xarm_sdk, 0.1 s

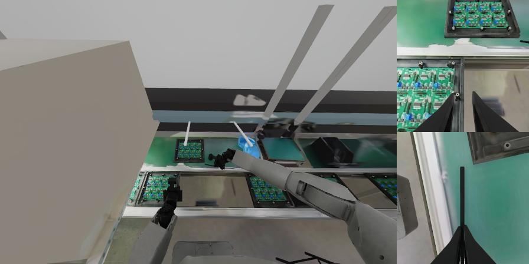R 608 -87 13, 11 40 -91, 98 -20 4, 4. L 419 189 104, 81 0 -58, 0 -100 0, 25. Base. Camera 159 58 827, 72 -1 -70, 0 -100 1
right.set_servo_cartesian([608.0, -86.8, 12.8, 177.8, -24.7, 79.5])
right.set_gripper_position(39)
left.set_servo_cartesian([419.1, 188.7, 104.3, -179.5, -54.5, -0.3])
left.set_gripper_position(232)
base.move(0.0, 0.0, 0.0)

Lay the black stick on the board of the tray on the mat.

right.set_servo_cartesian([614.3, -88.5, 14.8, 176.2, -24.7, 79.3])
right.set_gripper_position(0)
left.set_gripper_position(249)
